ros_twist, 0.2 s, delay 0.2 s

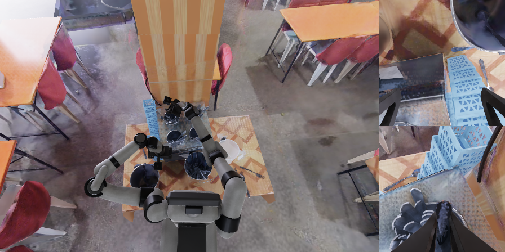R 597 167 325, 15 71 -69, 99 -15 7, 14. L 307 188 268, 1 1 -100, -2 100 1, 89. Camera -121 23 1398, 50 0 -87, 4 -100 2

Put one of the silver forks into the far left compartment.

right_twist: {linear: {x: 0.001, y: -0.003, z: -0.019}, angular: {x: 0.00, y: 0.00, z: 0.00}}
right_gripper: {position: 0.007}
left_twist: {linear: {x: 0.000, y: 0.000, z: 0.000}, angular: {x: 0.00, y: 0.00, z: 0.00}}
left_gripper: {position: 0.090}
